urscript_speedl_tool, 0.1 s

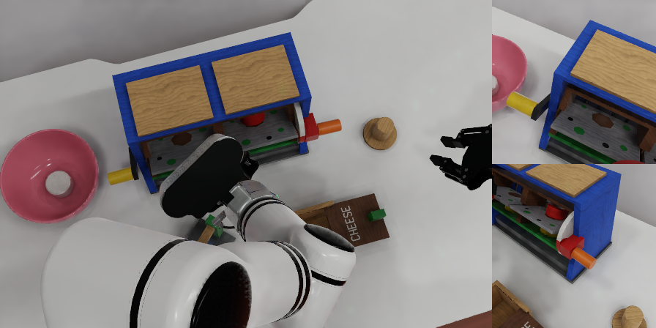R 271 774 254, -57 74 36, 53 0 85, 27. L -39 779 229, -29 80 52, 72 -18 67, 39. Camera 947, 0 96 29, 100 0 0

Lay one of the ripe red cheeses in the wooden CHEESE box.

speedl(in_tool([0.000, 0.000, 0.000, 0.00, 0.00, 0.00]), a=5) # right
rq_move(140) # right
speedl(in_tool([-0.168, -0.005, -0.001, 0.44, -0.55, -1.02]), a=5) # left
rq_move(146) # left
